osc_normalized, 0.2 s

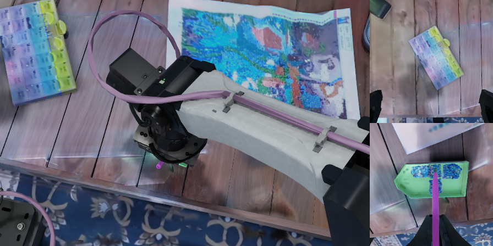R 178 21 65, 0 1 -100, -20 -98 -1, 6. L 276 353 317, 45 -1 -89, 1 -100 2, 90. Camera -5 5 717, 34 0 -94, 21 -97 8

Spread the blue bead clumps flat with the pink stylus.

[0.000, 0.000, 0.000, 0.003, -0.003, 0.020, 1.00, 0.000, 0.000, 0.000, 0.000, 0.000, 0.000, -1.00]
